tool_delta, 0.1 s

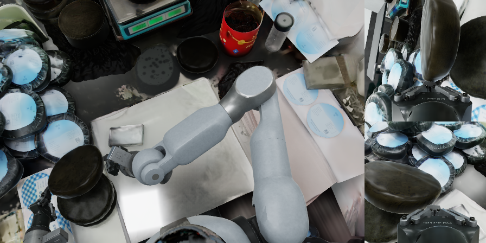R -266 1058 232, -61 75 26, 38 -2 93, 0. L -442 1054 129, -20 58 79, 37 79 -49, 0. Camera 1277, 0 95 32, 100 0 0

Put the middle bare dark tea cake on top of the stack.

R504484502502501499500 L494505490
